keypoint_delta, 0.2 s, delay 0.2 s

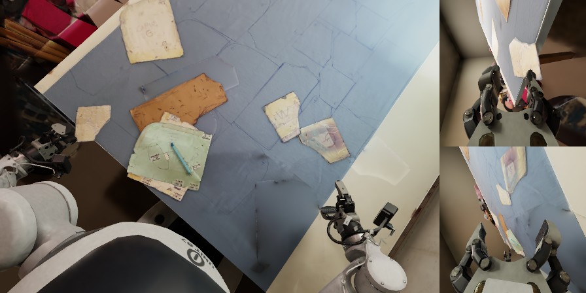R 335 750 35, -5 59 81, 4 81 -59, 110. L -518 828 246, 60 40 70, -15 91 -38, 50. Camera 882, 0 97 23, 100 0 0

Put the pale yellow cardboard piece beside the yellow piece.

R500500500499497503500504498 L475538471497496506510494491
